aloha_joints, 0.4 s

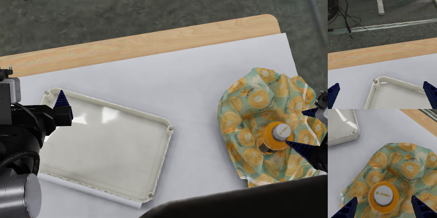R joints 24 -51 -12 -129 -76 57 -130, 277 -264 210, 47 51 -72, 74 -68 0, 67. L joints 3 9 1 -119 13 53 96, 443 227 184, 81 -11 -58, -14 -99 -1, 103. Camera 138 19 957, 28 -5 -96, -18 -98 0
[0.053, 0.150, 0.021, -2.072, 0.234, 0.929, 1.681, 1.00, 0.424, -0.886, -0.206, -2.260, -1.325, 0.996, -2.274, 0.65]

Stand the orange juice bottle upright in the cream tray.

[0.053, 0.150, 0.021, -2.072, 0.234, 0.929, 1.681, 1.00, 0.453, -0.903, -0.226, -2.248, -1.379, 1.007, -2.344, 0.64]
